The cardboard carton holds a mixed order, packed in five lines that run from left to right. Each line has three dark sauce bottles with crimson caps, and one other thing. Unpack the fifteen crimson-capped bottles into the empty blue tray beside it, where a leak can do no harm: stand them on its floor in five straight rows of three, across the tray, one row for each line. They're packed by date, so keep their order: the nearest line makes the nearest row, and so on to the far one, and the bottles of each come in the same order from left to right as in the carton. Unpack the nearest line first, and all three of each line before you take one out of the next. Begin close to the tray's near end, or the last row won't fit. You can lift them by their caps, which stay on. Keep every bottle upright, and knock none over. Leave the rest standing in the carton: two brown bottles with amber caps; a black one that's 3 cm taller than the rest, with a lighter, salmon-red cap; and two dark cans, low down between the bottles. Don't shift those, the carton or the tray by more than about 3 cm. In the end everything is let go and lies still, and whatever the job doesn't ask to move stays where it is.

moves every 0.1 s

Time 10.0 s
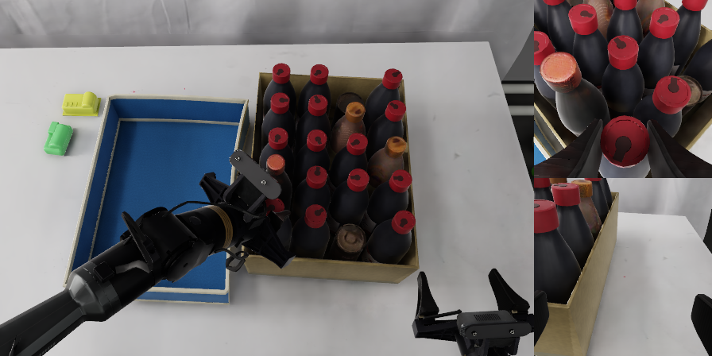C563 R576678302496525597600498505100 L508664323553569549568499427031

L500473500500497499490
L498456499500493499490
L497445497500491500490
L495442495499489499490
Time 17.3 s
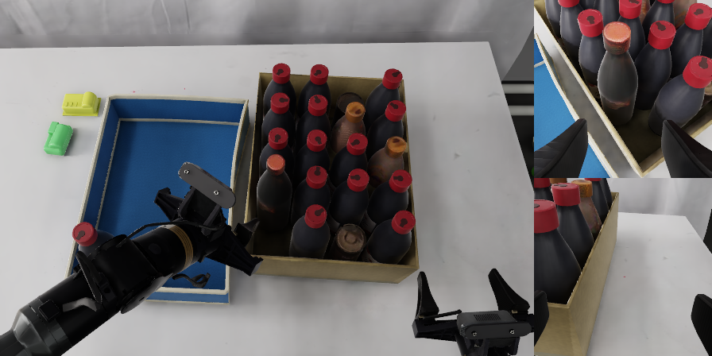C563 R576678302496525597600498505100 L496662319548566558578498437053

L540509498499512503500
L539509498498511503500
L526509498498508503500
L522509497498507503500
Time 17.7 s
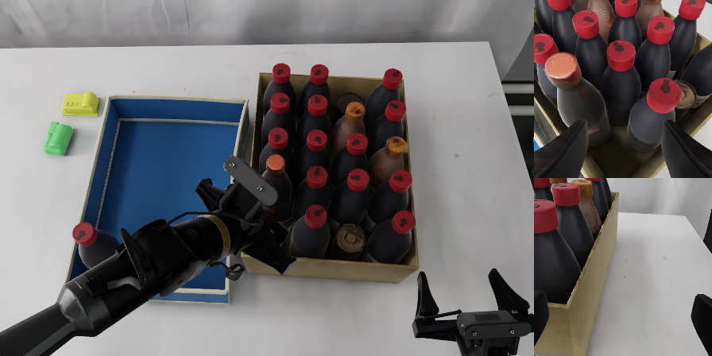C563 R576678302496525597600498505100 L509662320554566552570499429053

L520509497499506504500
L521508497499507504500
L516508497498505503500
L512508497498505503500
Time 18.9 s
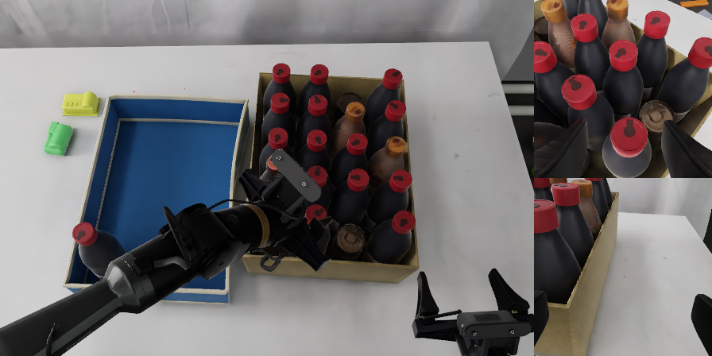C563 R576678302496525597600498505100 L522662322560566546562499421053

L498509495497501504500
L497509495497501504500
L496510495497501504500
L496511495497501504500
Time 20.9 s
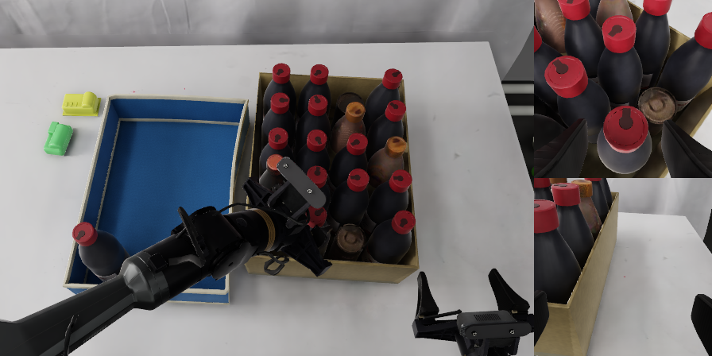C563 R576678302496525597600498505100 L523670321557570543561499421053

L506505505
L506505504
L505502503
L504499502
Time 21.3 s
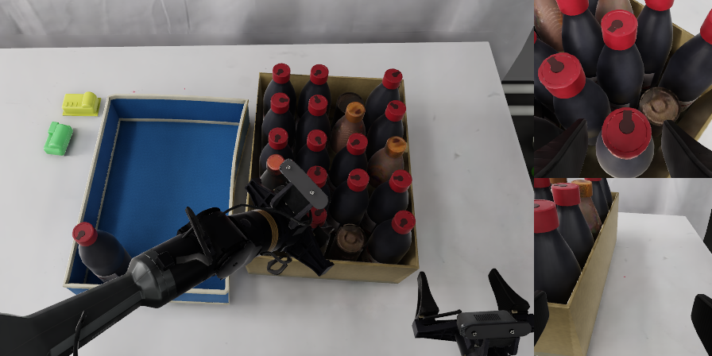C563 R576678302496525597600498505100 L523672322557570543561500421053

L503497502
L503497502
L503497502
L503497502
L502497501
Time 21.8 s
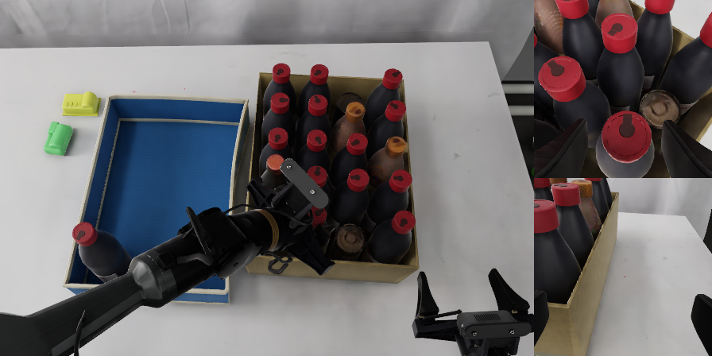C563 R576678302496525597600498505100 L524672322557569544561500421053

L501498501
hold
hold
hold
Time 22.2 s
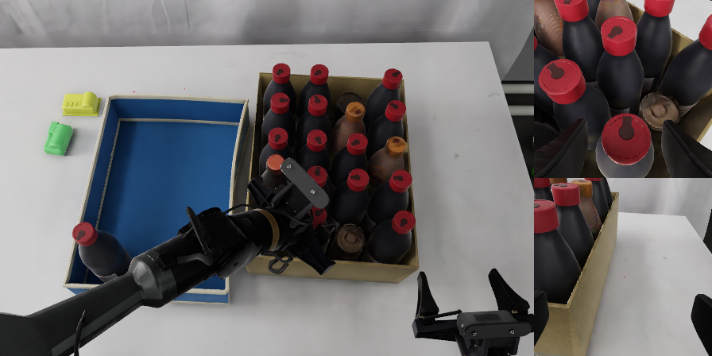C563 R576678302496525597600498505100 L524671323558569544561500421053

L500500500500500500460
L500500500500500500460
L500500500500500500461
L500500500500500500470
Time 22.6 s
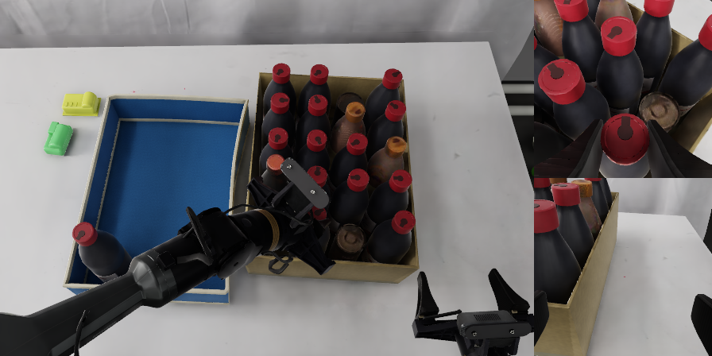C563 R576678302496525597600498505100 L524671323558569544561500421031

L500500500500500500470
L500500500500500500470
L500492500
L501484501501500499490
L500478501
L500471501
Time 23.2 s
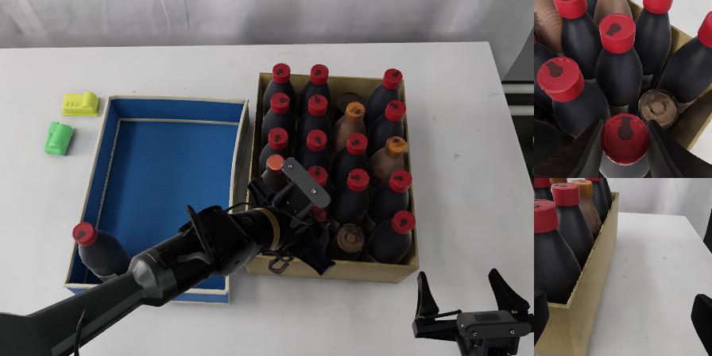C563 R576678302496525597600498505100 L524671322556571543561499421031

L501472501502500497490
L502473502504500496490
L503474503505499495490
L504473504505499494490
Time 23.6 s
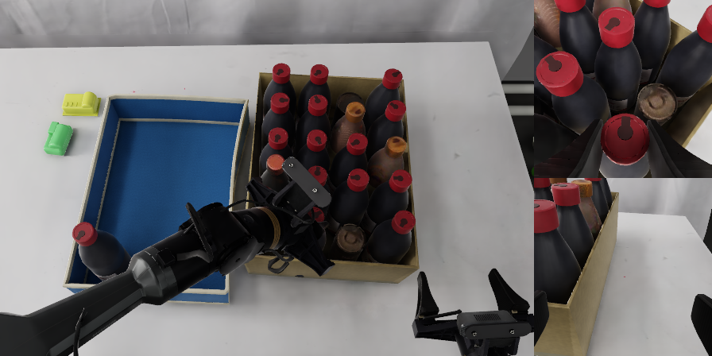C563 R576678302496525597600498505100 L523671321555573541561499421031

L504473504505499494490
L504473504505500494490
L504475503504500495490
L503481503503500496490
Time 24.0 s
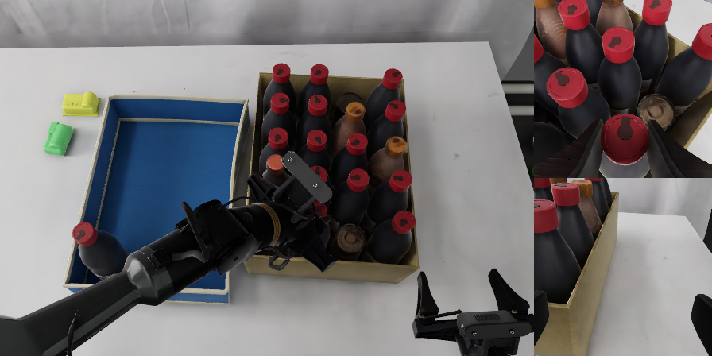C563 R576678302496525597600498505100 L524666322557569544561499421031

L501490502502500498490
L500498501
hold
hold
L499487500500498500490
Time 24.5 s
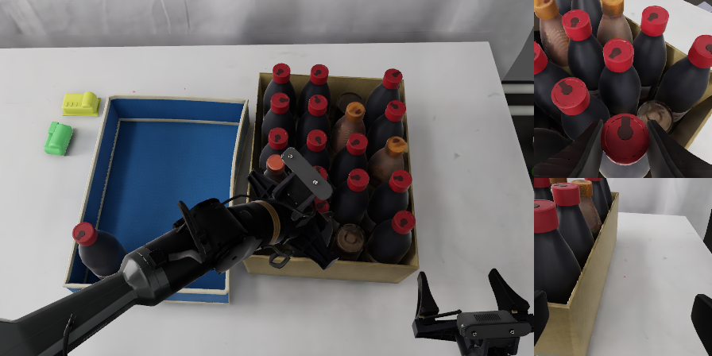C563 R576678302496525597600498505100 L524664322558568545561500421031

L497472499500497499490
L492455499500494499490
L488443498501493498490
L483446498501492499490
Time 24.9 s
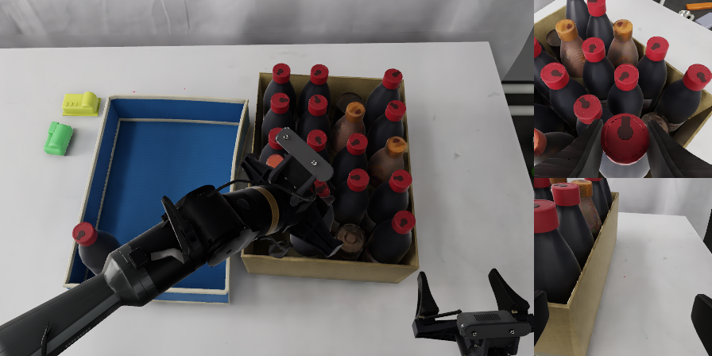C563 R576678302496525597600498505100 L522650323556566549566499425031

L480453498500493500490
L475464497499493502490
L471471497498493502490
L465478496498493503490
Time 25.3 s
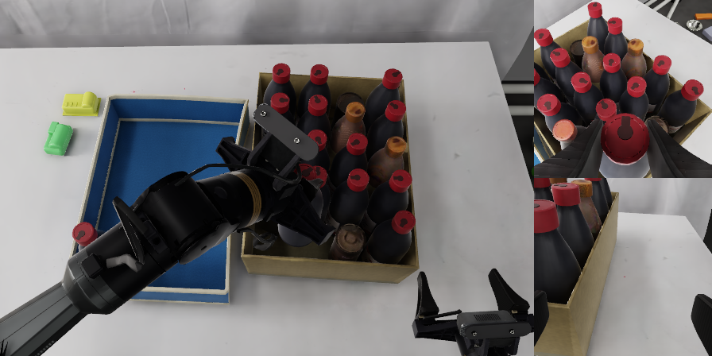C563 R576678302496525597600498505100 L516636321553566553571499429031

L460482497498493503490
L456489498498493503490
L455495499498492502490
L455502499499493502490
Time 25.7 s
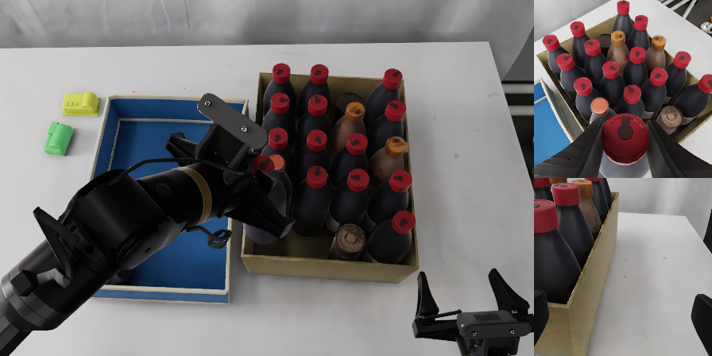C563 R576678302496525597600498505100 L502630320548567557577499436031

L455509499498493502490
L457516499498493503490
L459519498498494502490
L462524498498494502490
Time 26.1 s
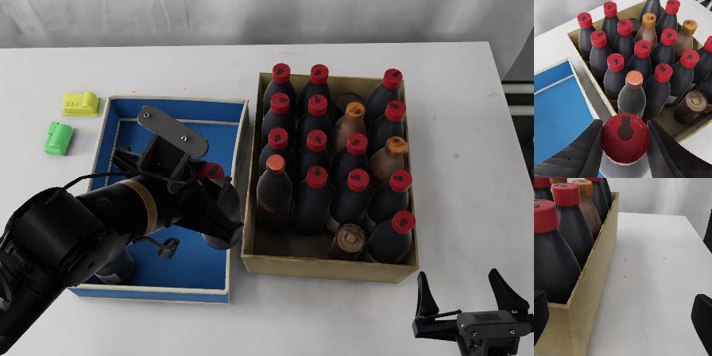C563 R576678302496525597600498505100 L486634319542568560582500443031

L465527499499494501490
L469529499500494500490
L470530499500494499490
L471531499500494499490
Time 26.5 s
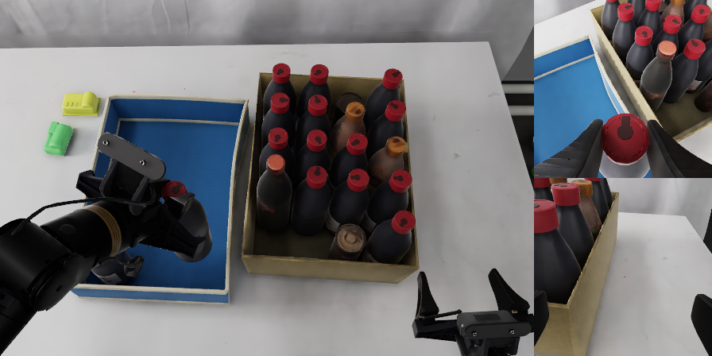C563 R576678302496525597600498505100 L475643317537569563586500449031

L471531499500494499490
L472532499500494500490
L472532499500494500490
L473533499500495500490
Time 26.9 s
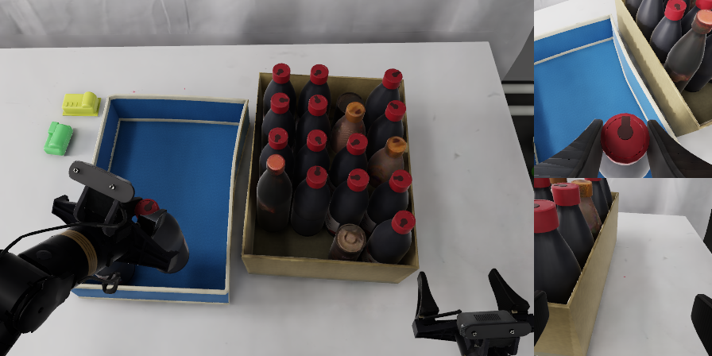C563 R576678302496525597600498505100 L464653315532569565590500456031

L475533498500495500490
L484523499500497499490
L489522500500498499490
L492521501500498499490
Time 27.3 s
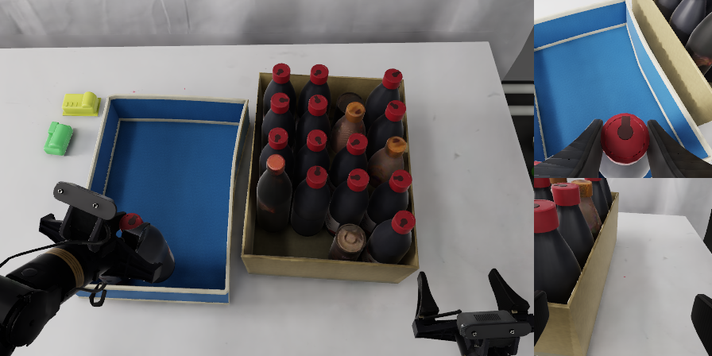C563 R576678302496525597600498505100 L458661314529569566591500460031

L493522501
L495519500
L498516501
L500514502
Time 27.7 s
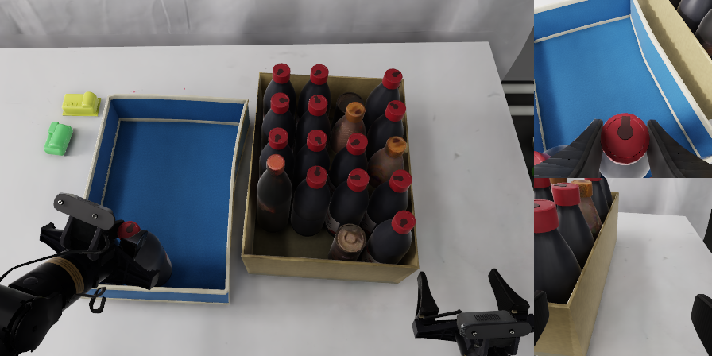C563 R576678302496525597600498505100 L456666313529569567592500460031

L500513502
L501513502
L501513502
L501513502
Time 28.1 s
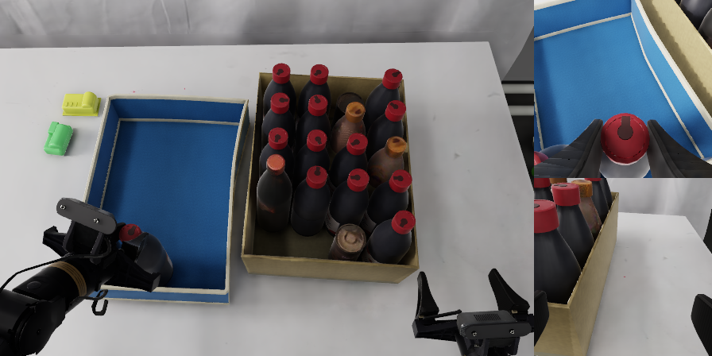C563 R576678302496525597600498505100 L456669314529568567592500460031

L501513502
L501511502
L501508502
L501507502
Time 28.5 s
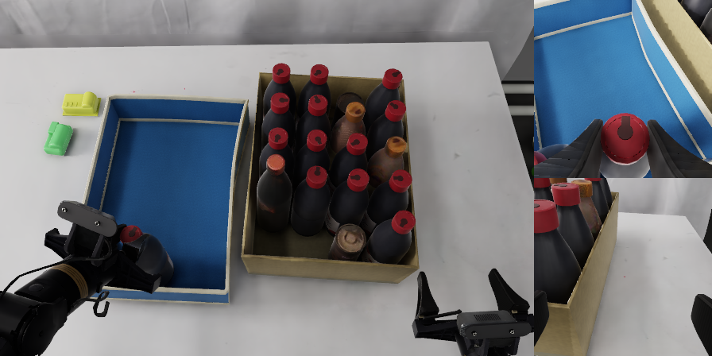C563 R576678302496525597600498505100 L456670314529568568592500460031

L501507502
L501507502
L501507501
L501506501
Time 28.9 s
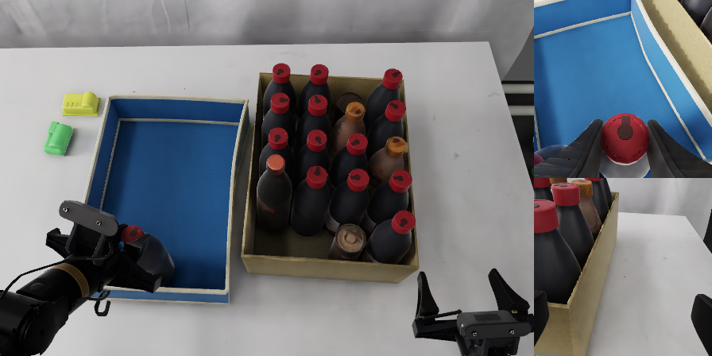C563 R576678302496525597600498505100 L456671314529568567592500460031

L500504501
L500502501
hold
hold
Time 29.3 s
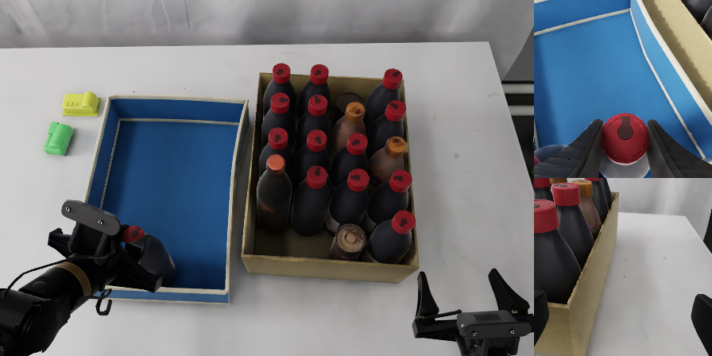C563 R576678302496525597600498505100 L456672314529569567592499460031

hold
L500500500500499500524
L500500500500499500524
L500490497500500500519
L499487490497501502500
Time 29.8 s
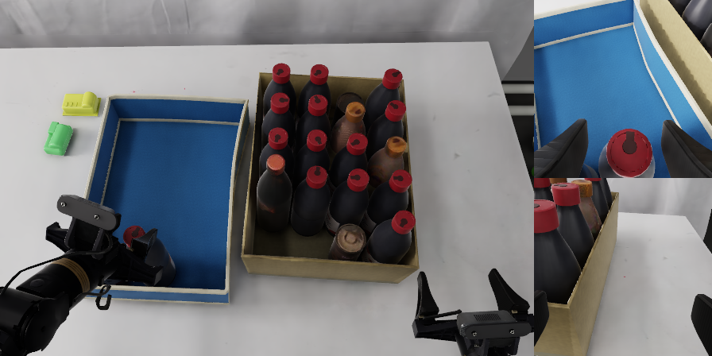C563 R576678302496525597600498505100 L457667316530565570592499462053

L511485488496504502500
L522488488495507503500
L531496490494508503500
L535503492494508504500
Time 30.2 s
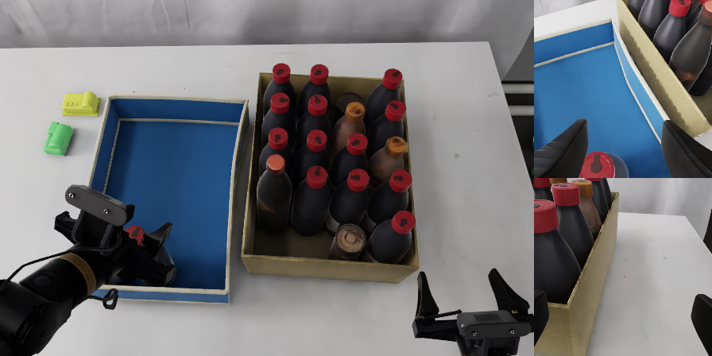C563 R576678302496525597600498505100 L465658315536562569589499454053

L537511493493508504500
L537514495494508505500
L537514496495508505500
L538512497496508504500
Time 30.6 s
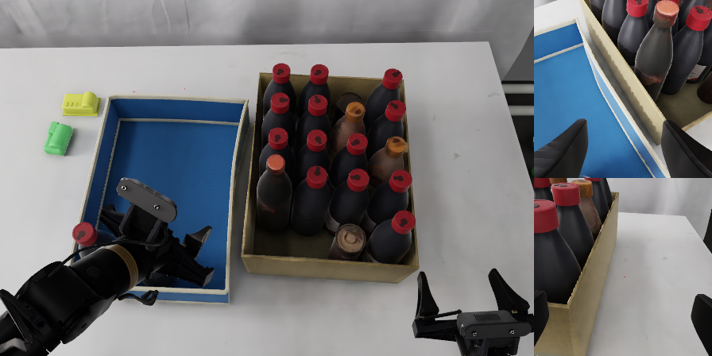C563 R576678302496525597600498505100 L479660315542565563584499446053

L538512498497507504500
L539511499497507503500
L539511499497507503500
L538511499497508504500
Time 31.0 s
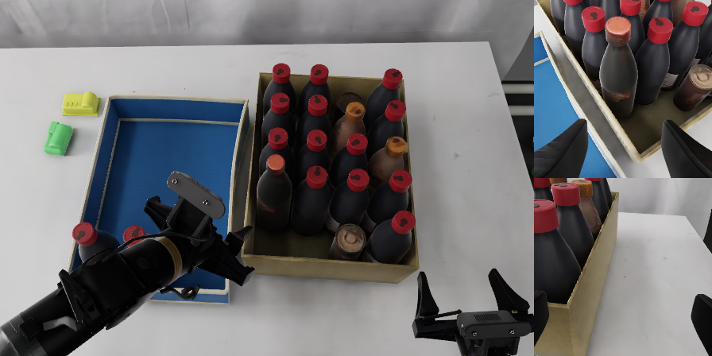C563 R576678302496525597600498505100 L494660316548566559579498438053

L538511498498508504500
L538512498498508504500
L539512497498508504500
L539512498498508504500
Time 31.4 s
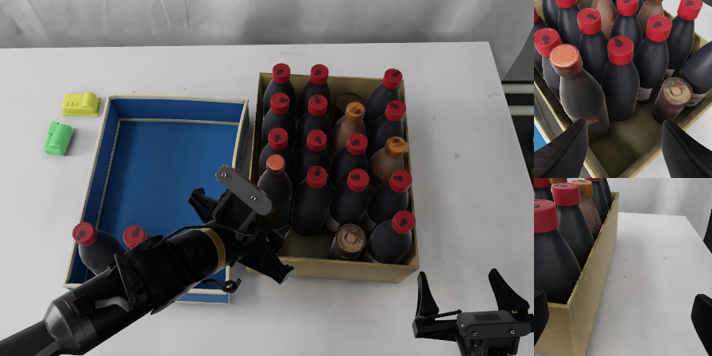C563 R576678302496525597600498505100 L508660317553565554573498431053

L539512498498508504500
L538512497498508504500
L538512496498509504500
L539512496498509505500
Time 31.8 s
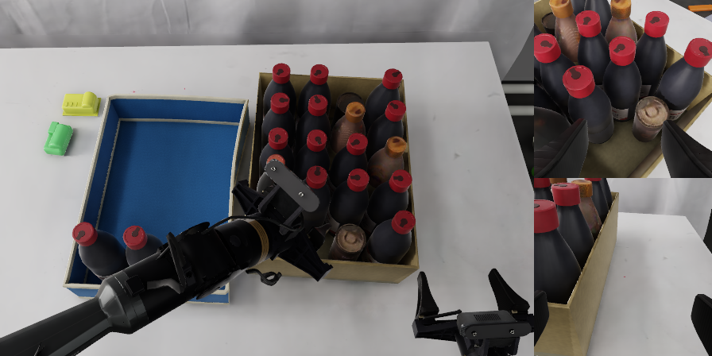C563 R576678302496525597600498505100 L522660318558565549566499425053

L539512496498509505500
L539513495498508505500
L537515495497508505500
L535517494497508506500
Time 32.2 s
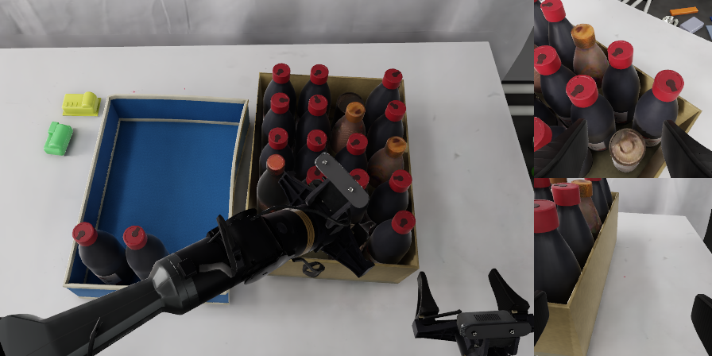C563 R576678302496525597600498505100 L538660319563563545558499419053

L521517494496506506500
L517517493496505507500
L516516493496505507500
L517516493497505507500
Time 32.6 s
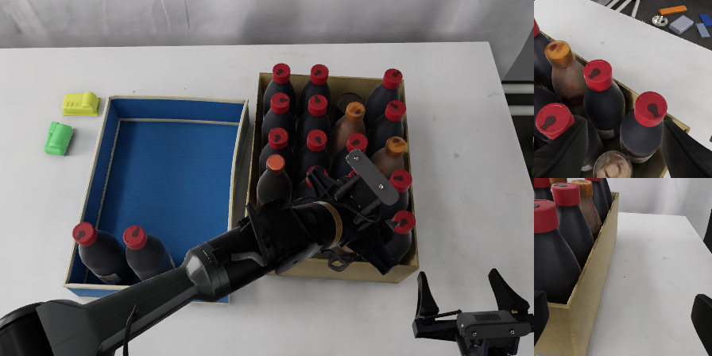C563 R576678302496525597600498505100 L546660320565564541554499416053

L512516493497504506500
L509516493497503506500
L507516493497503506500
L506516493496503506500
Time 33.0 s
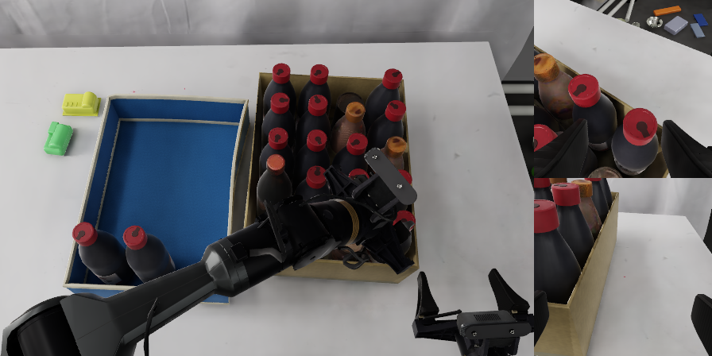C563 R576678302496525597600498505100 L551661320566563539551500414053

L505516493496503507500
L504516493496503507500
L504516492497503507500
L504516492497502506500
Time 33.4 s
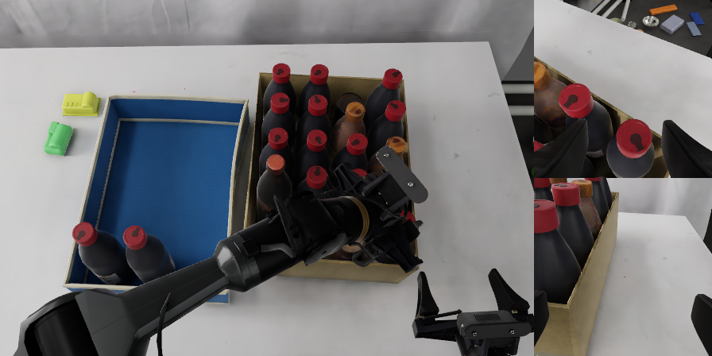C563 R576678302496525597600498505100 L554661321567564538549500413053

L501516492497502506500
L497515493497501506500
L495515493497501506500
L495515493497501506500
L495515493497501506500
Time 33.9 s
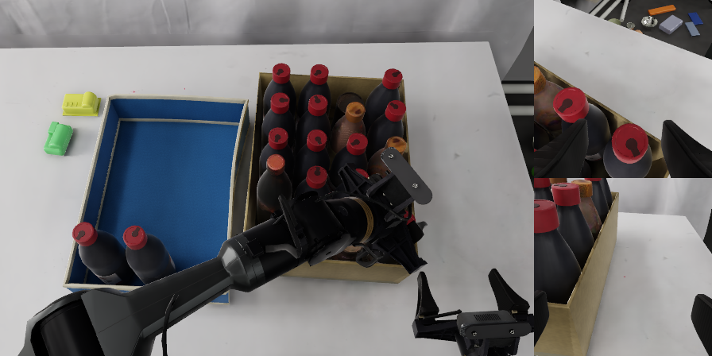C563 R576678302496525597600498505100 L555661320567564537549500413053

L495515493497501506500
L495513494497501505500
L497511496498500504500
L498507498498500503500
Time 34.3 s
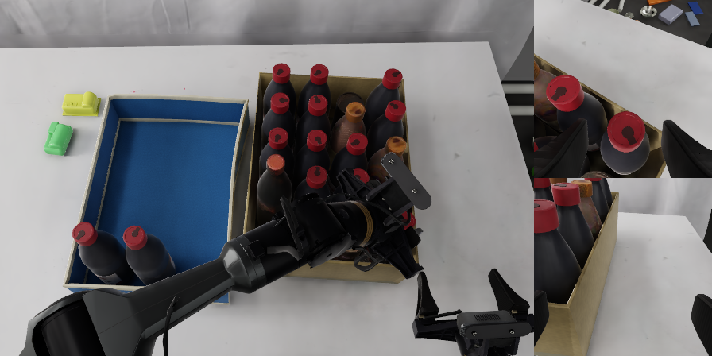C563 R576678302496525597600498505100 L555664319565568535548500412053

L499504499
hold
L500498501
L501497501
L501497501
L500497501
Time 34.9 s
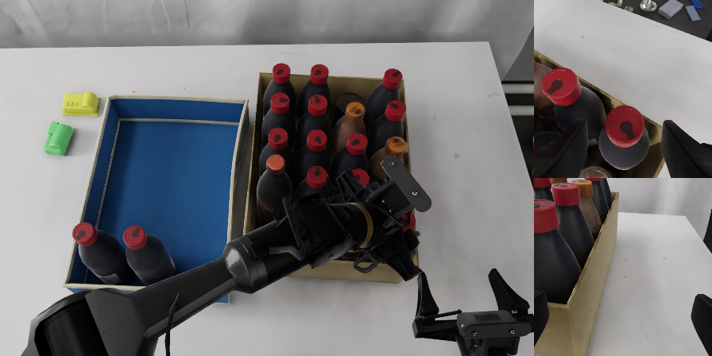C563 R576678302496525597600498505100 L554665318564569534548500412053

L500498501
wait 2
L503504501
L505508503
L507510503
L507510504
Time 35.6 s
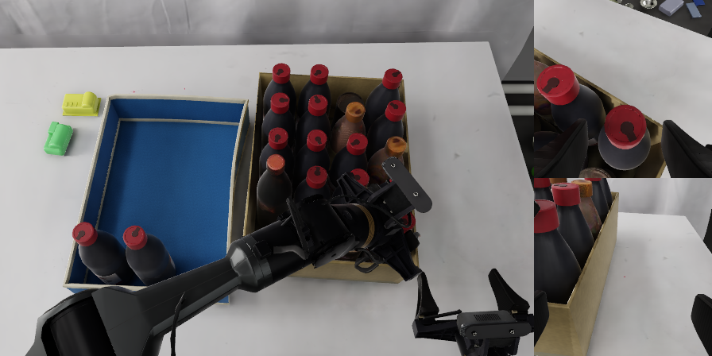C563 R576678302496525597600498505100 L555668319563570534548500412053

L507507504
L507505504
L507505503
L507505503
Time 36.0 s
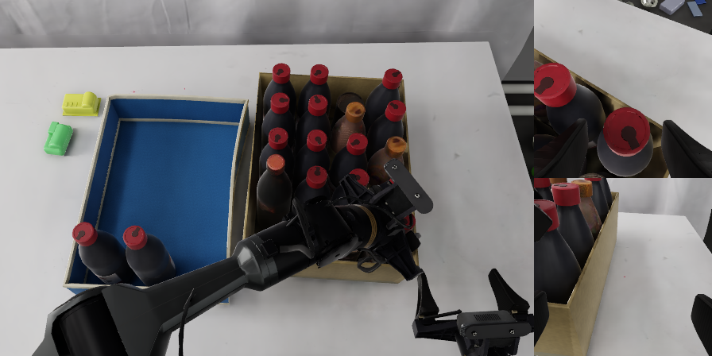C563 R576678302496525597600498505100 L556671320563570534548500412053

L506503503
L504500502
L503498501
L503497501
L503497501
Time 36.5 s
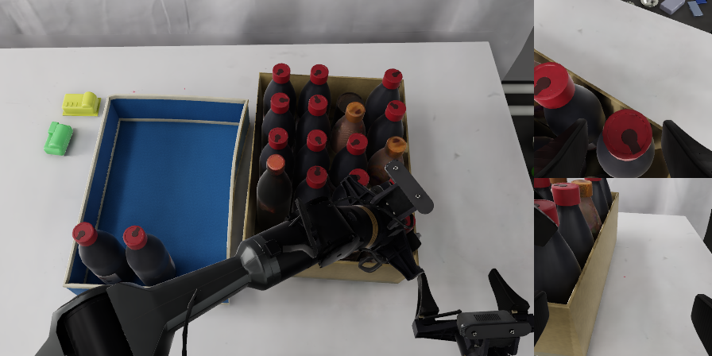C563 R576678302496525597600498505100 L557671320563570534548500412053

L503497501
L502498501
hold
hold
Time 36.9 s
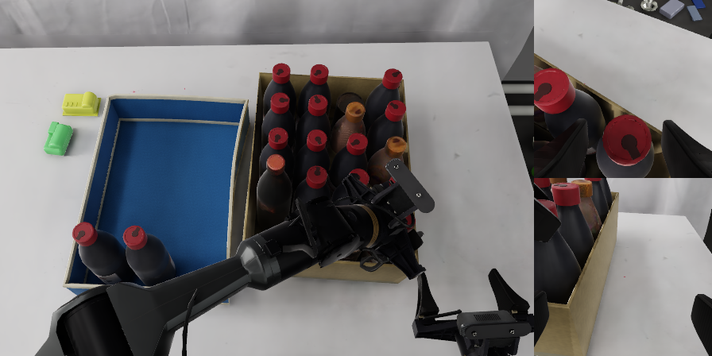C563 R576678302496525597600498505100 L557671320564569535548500412053

hold
hold
L500501500500500500460
L500501500500500500460
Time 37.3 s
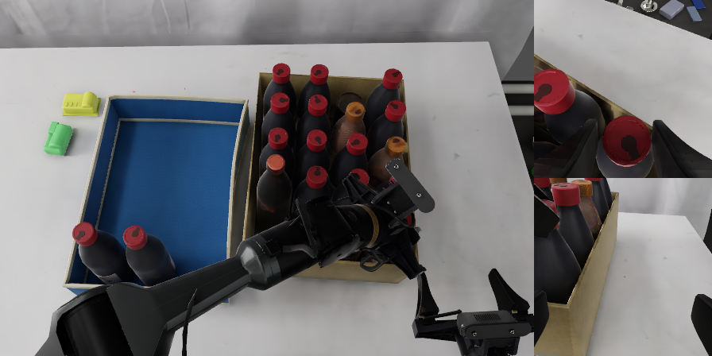C563 R576678302496525597600498505100 L558671320564569535548499412035

L500501500500500500461
L500501500500500500470
L499501500500500500470
L500501500500500500470
L500493500501500499490
L500485500
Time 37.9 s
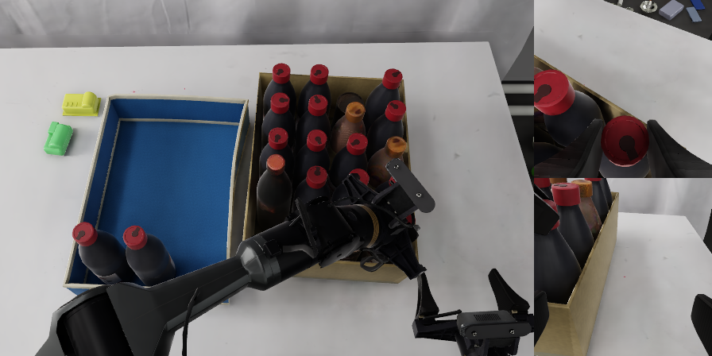C563 R576678302496525597600498505100 L558671320564569535548499412031

L499478500
L499471500
L499472500
L501473500502500497490
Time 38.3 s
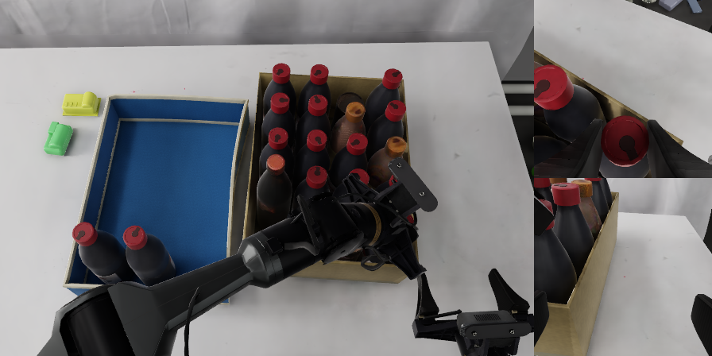C563 R576678302496525597600498505100 L557670319561572533548499412031

L502473501503499495490
L503473502504499494490
L503473503504499494490
L503473503504500494490
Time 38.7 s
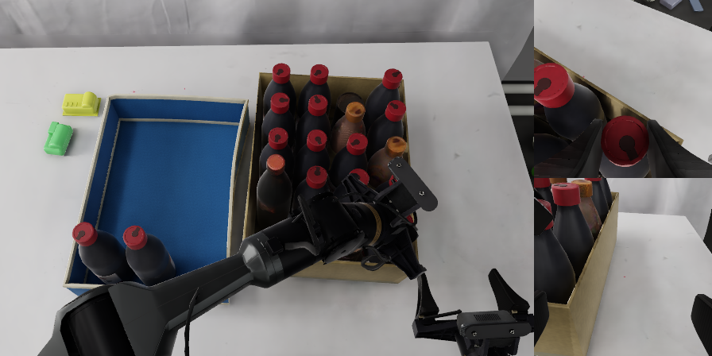C563 R576678302496525597600498505100 L557670320561572533548499412031

L503474502504500494490
L502478501503500495490
L502483501502500496490
L502490501502500497490
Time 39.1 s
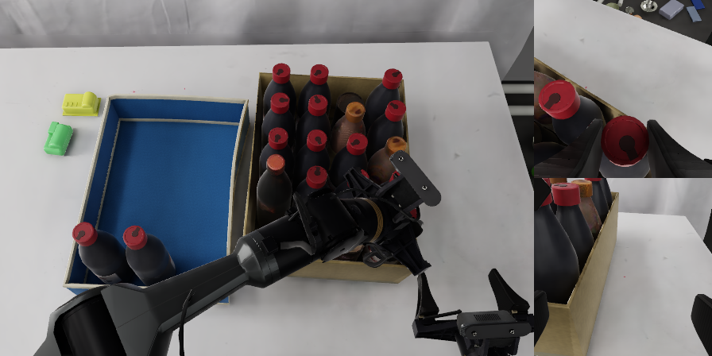C563 R576678302496525597600498505100 L557665320564569535548500412031

L501496501
hold
L500502500
L500503500
L500503500
L500503500
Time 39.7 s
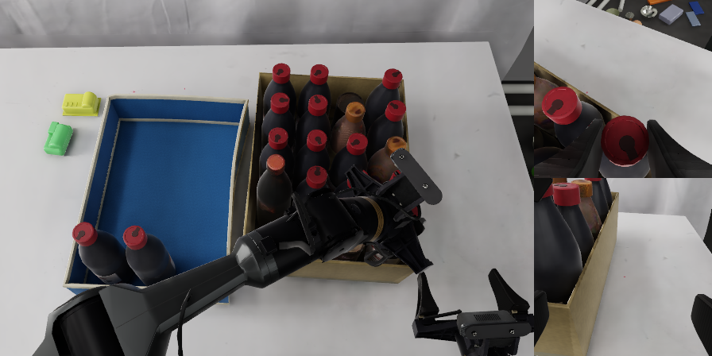C563 R576678302496525597600498505100 L558664320564568535548500412031

L500502500
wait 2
L499488499499499500490
L499474499499498500490
L497456498500496500490
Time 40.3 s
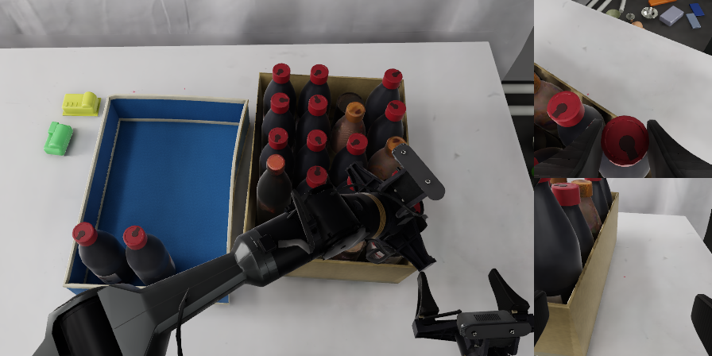C563 R576678302496525597600498505100 L558659320564567536549500413031

L496445497500494499490
L491446497500493499490
L488452498500493499490
L480465499499493501490
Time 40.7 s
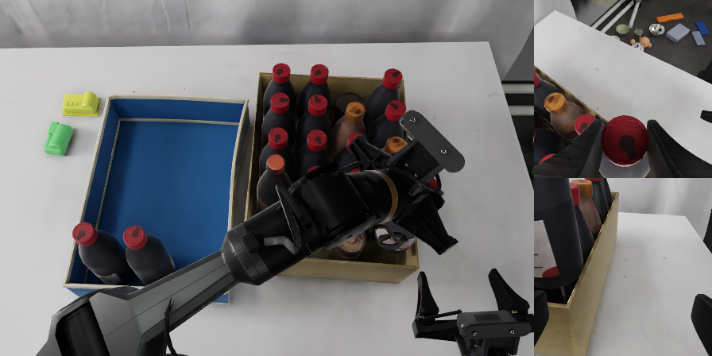C563 R576678302496525597600498505100 L555639320564564542555499417031

L473476500498493503490
L464487500497494505490
L459489499497494505490
L455491501498493503490
